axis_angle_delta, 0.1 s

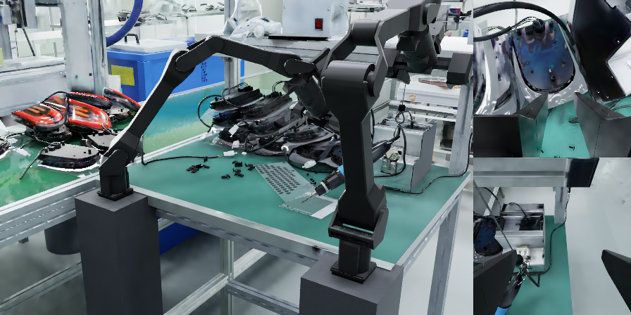R 349 -315 291, 78 -2 -62, -2 -100 0, 85. L 430 -72 125, 60 -25 -76, -39 -92 0, 26. Camera -777 -592 489, 78 54 -32, 57 -82 0

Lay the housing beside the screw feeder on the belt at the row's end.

right position: 0.0 0.0 0.0
left position: 2.5 -1.7 -2.7; rotation: -0.32 0.64 0.70 0.6; gripper: 2.6
